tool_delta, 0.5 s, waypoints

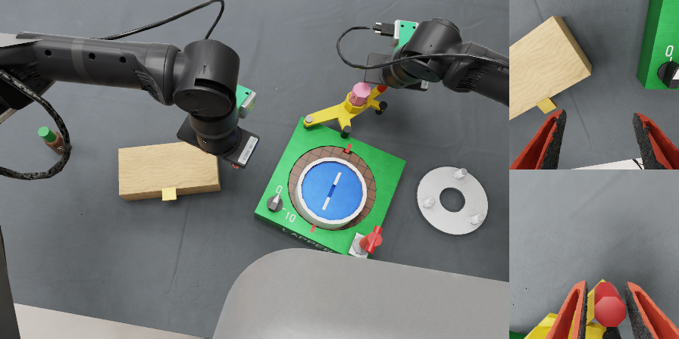R 250 685 404, 7 93 37, 99 0 -17, 28. L -55 610 222, -1 100 -1, 90 0 -44, 47. Camera 787, 0 95 32, 100 0 0

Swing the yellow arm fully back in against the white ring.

R484510493497497511485 L500500500500500500501
